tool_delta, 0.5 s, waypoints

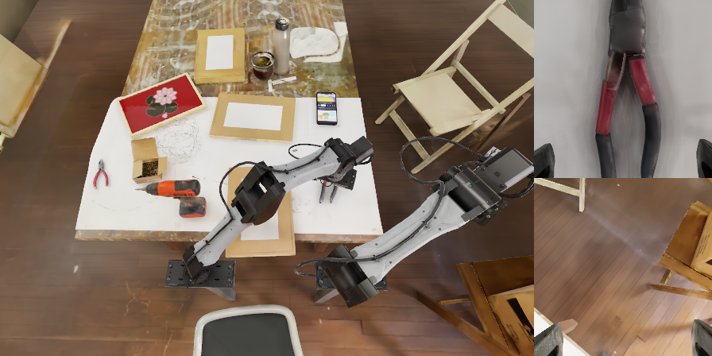R 452 630 276, 54 78 33, 63 -11 -77, 78. L 199 875 450, 8 96 25, 95 0 -30, 87. Camera 933, -2 89 46, 100 2 0

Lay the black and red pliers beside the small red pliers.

R500500499500500500501 L485501551502498500499
